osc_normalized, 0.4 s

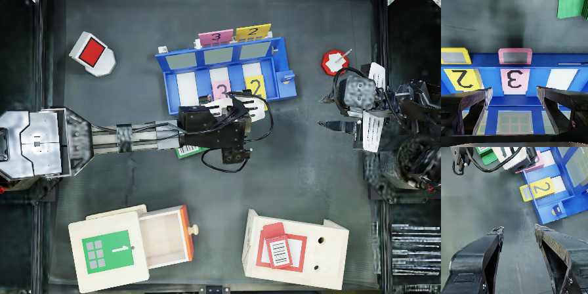R 98 -216 199, 6 62 -78, 99 -14 -3, 36. L 155 -25 65, 41 6 -91, -15 99 0, 57. Camera -1 1 853, 5 -2 -100, 0 -100 2

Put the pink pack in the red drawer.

[0.000, 0.000, 0.000, 0.000, 0.000, 0.000, -0.16, 0.043, -0.003, -0.100, 0.000, 0.000, 0.000, -0.80]
